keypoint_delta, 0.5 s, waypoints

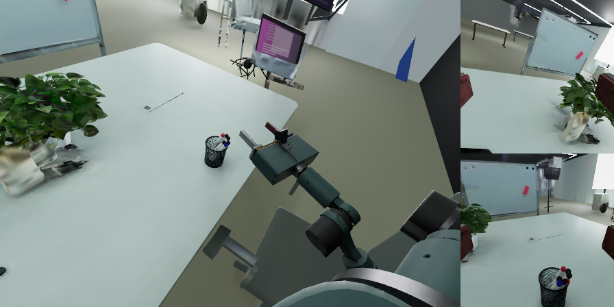R 134 340 455, -61 -3 79, 79 3 61, 86. L -573 306 14, -59 -3 80, 77 -32 56, 86. Base. Head -37 49. Camera 662, 12 69 72, 98 -18 0

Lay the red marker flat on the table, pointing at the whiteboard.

R500500500501500501501501500 L500500500 B523492519 E501500
